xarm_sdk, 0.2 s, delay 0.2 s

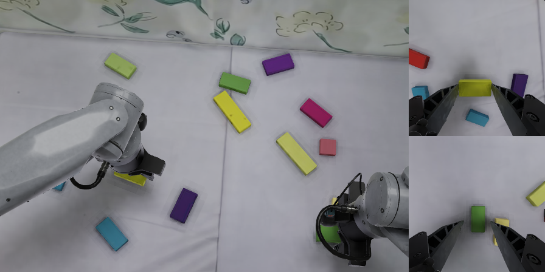R 313 -251 45, 0 18 -98, 100 -1 0, 51. L 395 135 49, 0 0 -100, -29 -96 1, 58. Camera 112 -24 1097, 33 2 -94, 8 -100 0
right.set_servo_cartesian([312.6, -251.2, 44.5, 179.9, -10.2, 89.6])
right.set_gripper_position(548)
left.set_servo_cartesian([395.2, 134.9, 48.5, 179.7, 0.1, -16.6])
left.set_gripper_position(628)

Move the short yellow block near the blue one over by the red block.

right.set_servo_cartesian([312.8, -251.2, 44.7, 180.0, -10.1, 89.7])
right.set_gripper_position(539)
left.set_servo_cartesian([472.8, 149.7, 29.2, 180.2, -0.2, -24.0])
left.set_gripper_position(178)
